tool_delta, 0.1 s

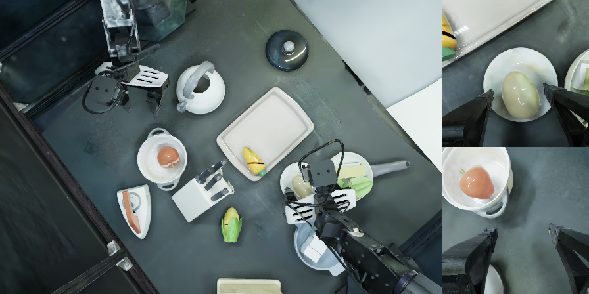R -183 686 174, -1 81 -59, -95 19 26, 59. L 196 735 1, -12 88 47, 97 1 25, 59. Camera 766, 0 99 13, 100 0 0

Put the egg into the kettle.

R500500500 L498501502500499500500
